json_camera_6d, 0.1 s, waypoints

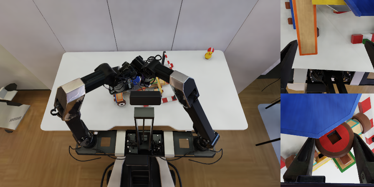R 28 -85 905, -6 5 100, 22 -97 6, 51. L -87 -16 816, 12 19 97, 97 -25 -7, 95. Camera 859, -2 -47 -88
{"right": {"position": [0.028, -0.085, 0.905], "rotation": [-0.974, -0.223, -0.050, 0.219, -0.974, 0.064], "gripper": 0.051}, "left": {"position": [-0.087, -0.016, 0.816], "rotation": [-0.229, -0.949, 0.216, 0.966, -0.248, -0.067], "gripper": 0.095}}

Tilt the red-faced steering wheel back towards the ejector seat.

{"right": {"position": [0.050, -0.088, 0.906], "rotation": [-0.972, -0.227, -0.054, 0.223, -0.972, 0.074], "gripper": 0.010}, "left": {"position": [-0.087, -0.015, 0.816], "rotation": [-0.224, -0.951, 0.211, 0.967, -0.243, -0.072], "gripper": 0.096}}
